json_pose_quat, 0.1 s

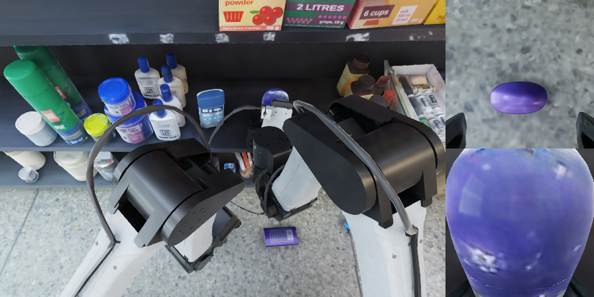R 471 -115 37, 97 -17 -17, -17 -99 2, 53. L 265 64 -186, 48 8 -87, 21 -98 3, 81. Camera 54 4 554, 53 0 -85, 0 -100 0
{"right": {"position": [0.471, -0.115, 0.037], "rotation": [0.061, 0.761, -0.058, 0.643], "gripper": 0.053}, "left": {"position": [0.265, 0.064, -0.186], "rotation": [0.013, -0.961, -0.106, -0.253], "gripper": 0.081}}

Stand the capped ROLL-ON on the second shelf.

{"right": {"gripper": 0.015}, "left": {"gripper": 0.080}}
